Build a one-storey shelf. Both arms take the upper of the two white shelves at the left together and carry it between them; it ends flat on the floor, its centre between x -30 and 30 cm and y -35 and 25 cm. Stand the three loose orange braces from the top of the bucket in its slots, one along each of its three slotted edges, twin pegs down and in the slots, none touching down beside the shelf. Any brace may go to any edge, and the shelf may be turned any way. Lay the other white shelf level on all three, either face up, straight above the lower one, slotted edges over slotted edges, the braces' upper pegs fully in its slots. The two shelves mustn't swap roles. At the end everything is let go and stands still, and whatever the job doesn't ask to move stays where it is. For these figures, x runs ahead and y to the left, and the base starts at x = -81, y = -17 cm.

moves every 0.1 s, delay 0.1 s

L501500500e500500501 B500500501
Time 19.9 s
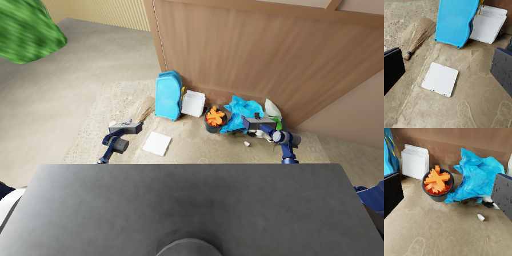C562 R593676369500564577600499501087e597630237 L399685362499570571600500502086e396630235 E500561

R501496503 L505500502499499497500e499500505
R501496503 L509499504498497494500e497500509
R501498501 L513498505496495491500e496499513
R501498501 L515497506495494489500e495499516
R501497502 L518496507495493488500e494498518
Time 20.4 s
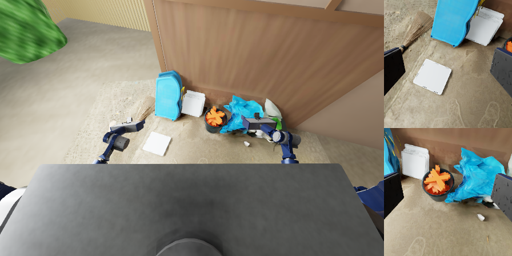C562 R593676369500564577600499501087e597630237 L403684363502572569599489509086e394629238 E500561

R501498501 L521496506494492486500e493497520
L522495505492491485500e492496523
L523494503491490485500e492495525
L524493501490489485500e491494526
L523493499488489486500e490492528
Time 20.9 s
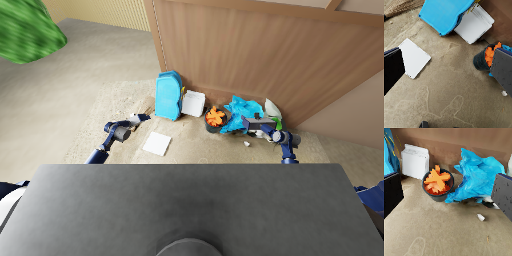C562 R593676369500564577600499501087e597630237 L414682366511579560588464531086e390628249 E500561

L521492497487488487500e490491530
L519490494486487488500e490489529
L517490491485487490500e490488529
L514490488485487492500e490487528
L510489485485486494500e490486527
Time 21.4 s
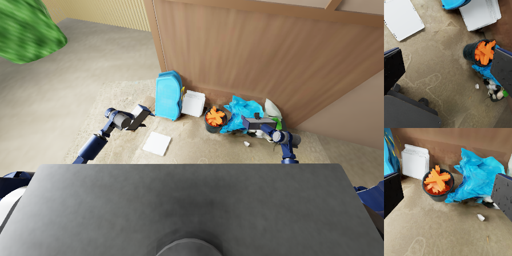C562 R593676369500564577600499501087e597630237 L425678362519589542565457563086e385622264 E500561

L506489484484486495500e490484526
L502489483485487497500e491484526
L499488482486486500500e491483523
L496487482486486501500e492483522
L493487483488488502500e492483520
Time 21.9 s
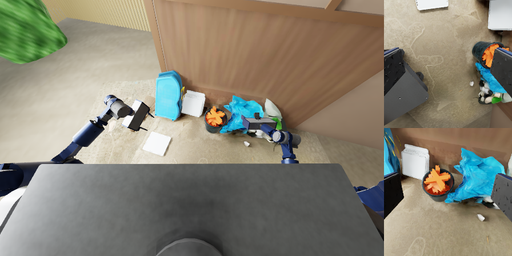C562 R593676369500564577600499501087e597630237 L427673353516596521539474588086e380615277 E500561

L491488483489489504500e492484518
L490488483490489505500e494485516
L490488486491490504500e495487513
L490490488493492504500e495488511
L492491490495494504500e496490509
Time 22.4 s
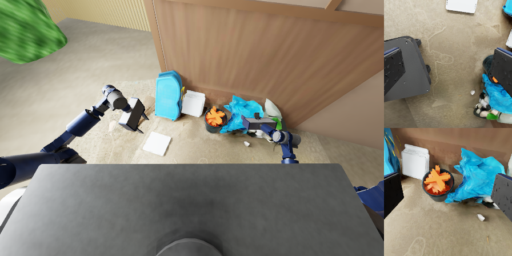C562 R593676369500564577600499501087e597630237 L422667344508600505518494598086e376607285 E500561

L494493492496496503500e498493507
L496496496497498502500e499495504
L498498498e500498502
L499499499
hold
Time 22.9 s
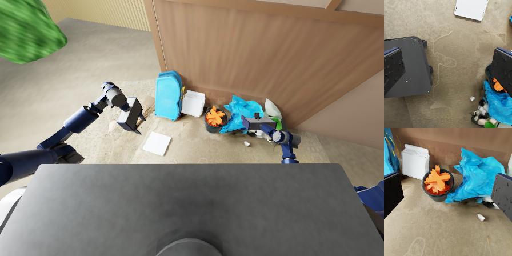C562 R593676369500564577600499501087e597630237 L420665342504600500512499599086e375605287 E500561

L499499499
L499499499
hold
R499500500e500500500
R495500501500500502500e500500502
R490499503499501505500e500500504
R486498504499501507500e501499506
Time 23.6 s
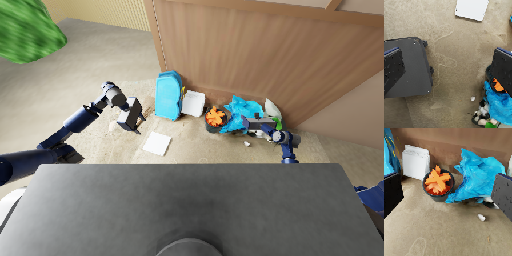C562 R592675369499564577600501500087e597630238 L420665342504600500512500599086e375605287 E500561

R481497504499501508500e501499507
R477496504498502509500e501499509
R473495505498502511500e502499511
R470495505497502513500e502498512
R467494504496502513500e502498514
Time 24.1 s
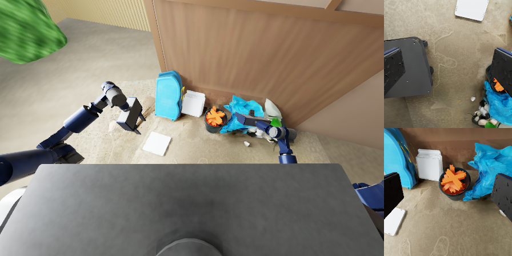C562 R580673372490566575598520496087e598629242 L420665342504600500512500599086e375605287 E500561

R465493503495502514500e502497515
R463493501494503515500e502497516
R462492500493503515500e503496516
R461491498492503515500e503496517
R460491495491503515500e503495518
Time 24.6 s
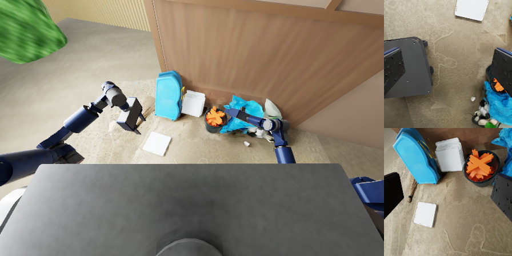C562 R560670372475569568588546486087e599628251 L420665342504600500512500599086e375605287 E500561

R461492493490504514500e504494518
R463492491489504513500e504494519
R464492489488504513500e503493520
R466493486487505512500e504492520
R469494484486505510500e504491520
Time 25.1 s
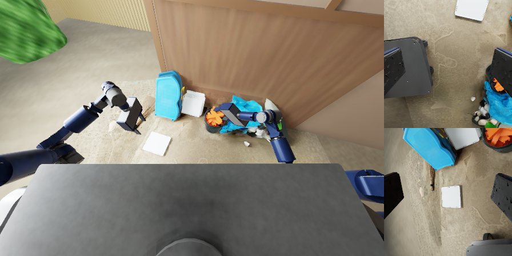C562 R539666367461574555570563467087e601624261 L420665342504600500512500599086e375605287 E500561

R472495482485506509500e504490521
R476496481485507507500e504490520
R480497480484507505500e504489520
R484498478484508504500e505488520
R488499478485508503500e506488518
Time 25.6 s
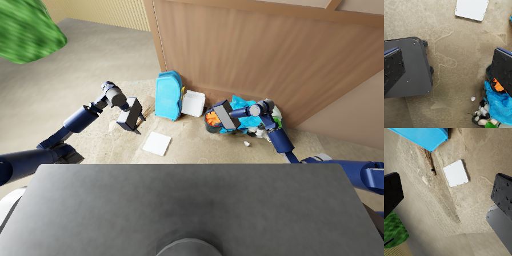C562 R526664356456581538554558439087e603619272 L420665342504600500512500599086e375605287 E500561

R492500478485509501500e505488517
R496501478485510499500e505487518
R500502478486510498500e505487517
R504502479487511497500e505487515
R508502481488511496500e505486515
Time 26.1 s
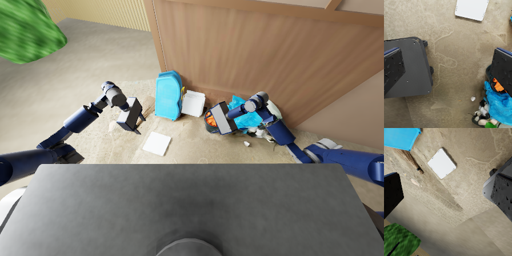C562 R523664344461590521540537416087e605612281 L420665342504600500512500599086e375605287 E500561

R510502482489511495500e505486515
R513502483489512493500e504486514
R515502485490512493500e503486513
R516501486492511493500e505487511
R517501487493511493500e504487510
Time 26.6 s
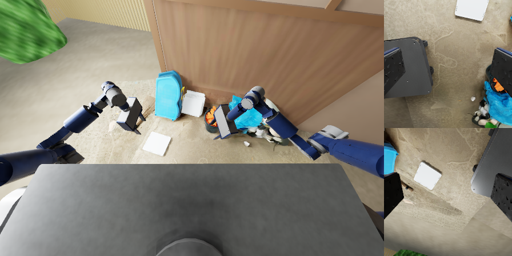C562 R530665334475596509521514403087e608605289 L420665342504600500512500599086e375605287 E500561

R517501489494511493500e504488510
R517500491495510493500e503489509
R517500493496510493500e503490508
R516500493497509494500e503491507
R514499494497507495500e502492506
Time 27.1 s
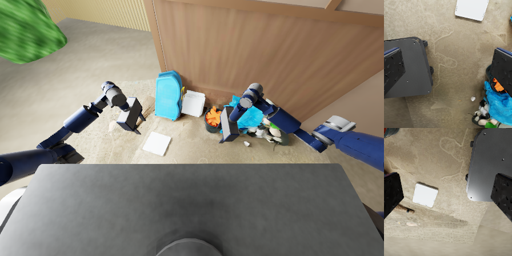C562 R539666329489599503502503400087e609599294 L420665342504600500512500599086e375605287 E500561

R512499496498506495500e501493505
R509499497499505496500e500495504
R507500498499504497500e501496503
R504500499e500498502
Re500499500
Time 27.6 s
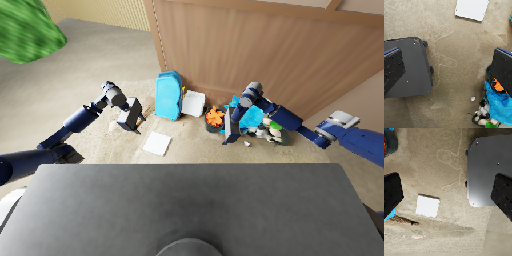C562 R544665327496600500492500400087e610596296 L420665342504600500512500599086e375605287 E500561

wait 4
B503504500
B506508500
B509512500
B511514500
B512515500
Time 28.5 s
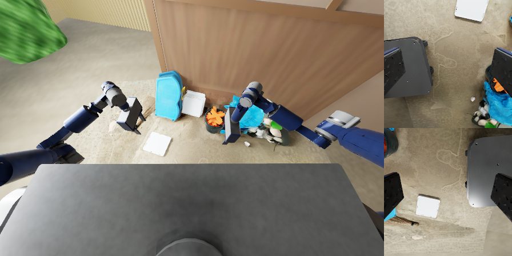C562 R544668326497600500492500400087e610599295 L419668342504600500512500599086e375608287 E500561

B512515500
B512515500
B512515500
B512515500
B512515500
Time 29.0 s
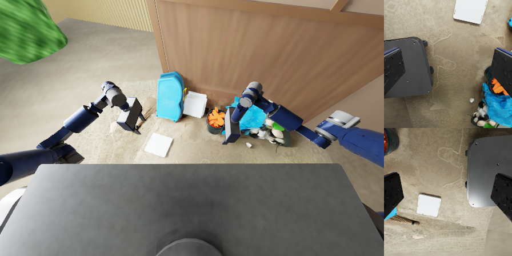C562 R546668324497600500492500400087e612598293 L421667339504600500512500599086e377607285 E500561

B512515500
B512515500
B512515500
B512515500
B512515500
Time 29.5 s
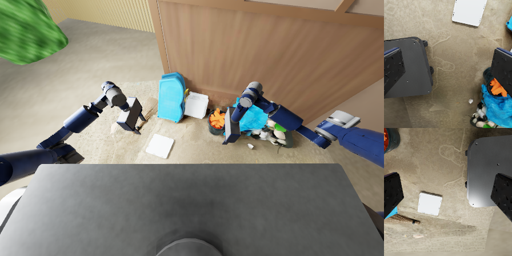C562 R547666326497600500492500400087e613596295 L422665342504600500513500599086e378605287 E500561

B512515500
B511514500
B511514500
B511514500
B512515500
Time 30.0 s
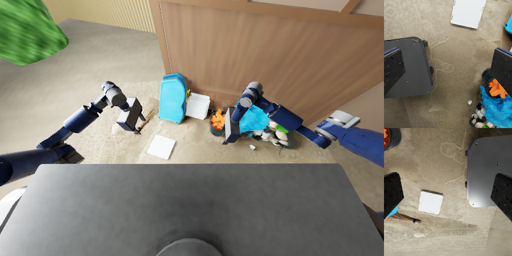C560 R545666330497600500492500400087e611597299 L420666345504600500513500599086e376605291 E500561

B512515500
B512515500
B512515500
B512515500
B512515500
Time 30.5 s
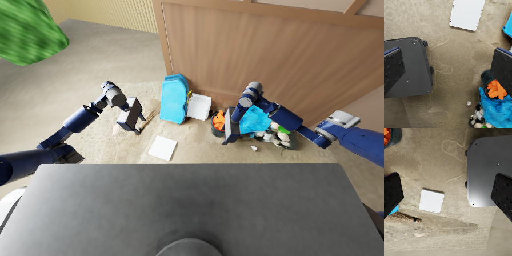C562 R549672325497600500492500400087e615603294 L424672340504600500512500599086e380612285 E500561

B512515500
B512515500
B512515500
B512515500
B512515500
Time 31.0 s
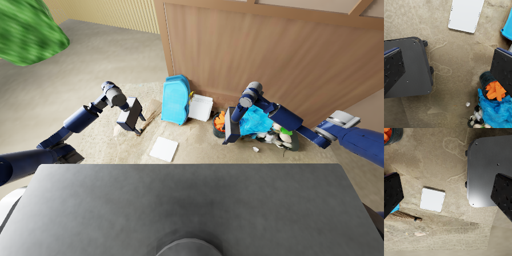C562 R546669326497600500492500400087e612599295 L422668341504600500512500599086e377608286 E500561

B512515500
B512515500
B512514500
B512514500
B512514500
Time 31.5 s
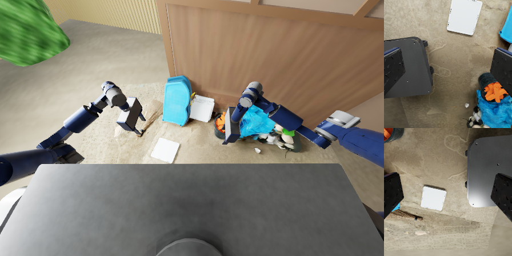C562 R548667326497600500491500400087e614597295 L423666342504600500513500599086e378606288 E500561

B511515500
B511515500
B512515500
B512515500
B512515500
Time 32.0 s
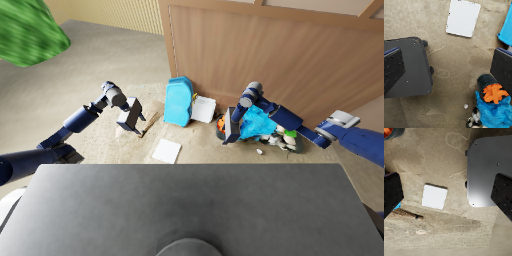C562 R547668327497600500491500400087e613599295 L423667343504600500513500599086e378607289 E500561

B512515500
B512515500
B512515500
B512515500
B512515500
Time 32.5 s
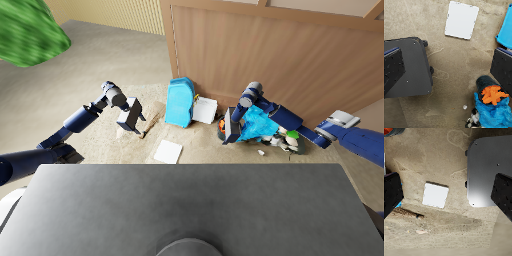C561 R546666328497600500491500400087e611596296 L421665344504600500513500599086e376605290 E500561

B512515500
B512515500
B512515500
B512514500
B512514500
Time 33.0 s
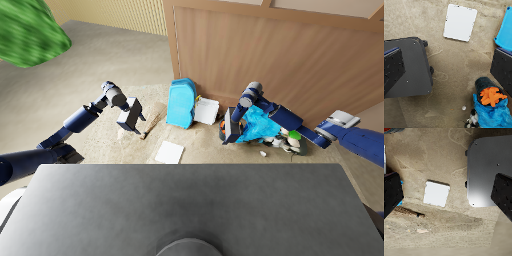C562 R550669330497600500492500400087e616599299 L425668345504600500512500599086e381608290 E500561

B511514500
B511515500
B511515500
B512515500
B512515500
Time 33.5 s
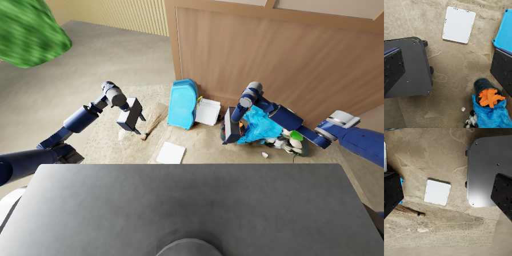C562 R545668326497600500492500400087e612599295 L421668341504600500512500599086e376607286 E500561

B512515500
B512515500
B512515500
B512515500
B512515500
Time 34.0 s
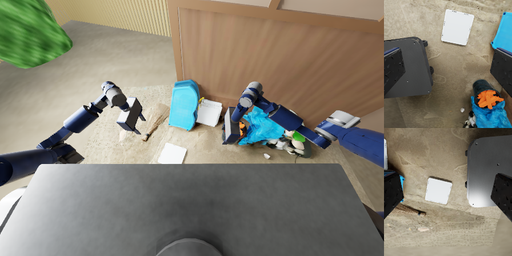C562 R546666326497600500491500400087e612596295 L421665342504600500513500599086e376605287 E500561

B512515500
B512515500
B512515500
B512514500
B512514500
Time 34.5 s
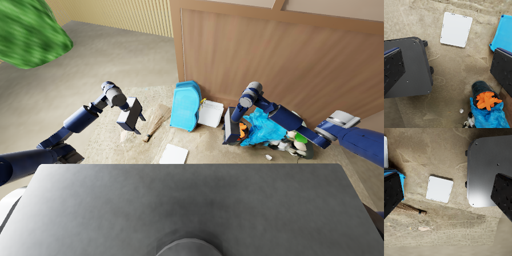C562 R546669327497600500492500400087e612600296 L422668342504600500513500599086e377608288 E500561

B512514500
B512515500
B512515500
B512515500
B512515500
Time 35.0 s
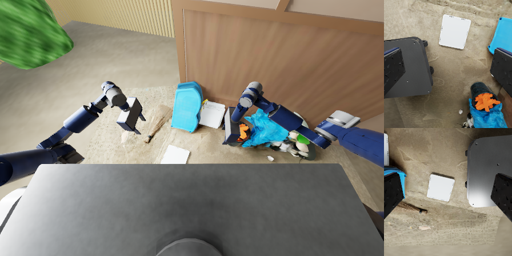C562 R548667325497600500493500400087e615597295 L424666339504600500511500599086e380606283 E500561

B511515500
B511515500
B511515500
B512515500
B512515500
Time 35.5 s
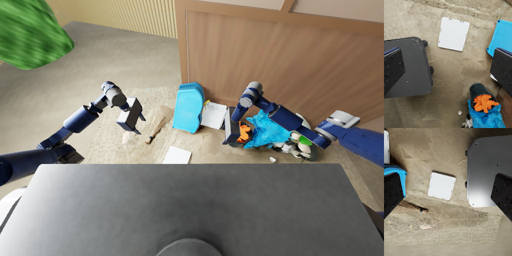C562 R545666328497600500491500400087e612596297 L421665344504600500513500599086e376605289 E500561

B512515500
B512515500
B512515500
B512515500
B512514500
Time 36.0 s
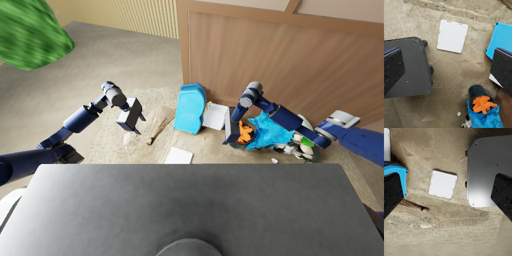C561 R546666329497600500491500400087e612597297 L421666344504600500513500599086e377605290 E500561

B512514500
B512514500
B512515500
B512515500
B512515500
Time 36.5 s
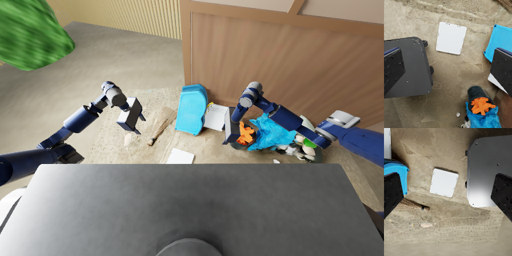C562 R549672326497600500492500400087e616602296 L425671341504600500512500599086e380611286 E500561

B512515500
B509511500
B506507500
hold
hold
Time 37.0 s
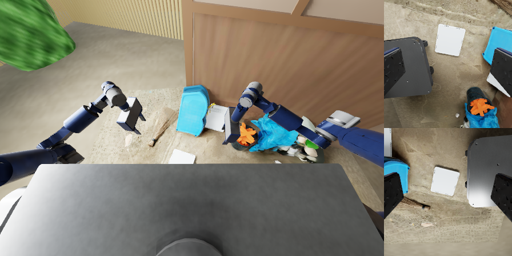C562 R546667326497600500493500400087e613598296 L421666340504600500511500599086e377606285 E500561

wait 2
R500507500e500507500 L500506500e499507499
R500514500e500514500 L500514499e499514499
R500516499e500518502 L501516499e498519501
R500518500e501520502 L500518500e498521501
R500518500e500519501 L500519500e499520500
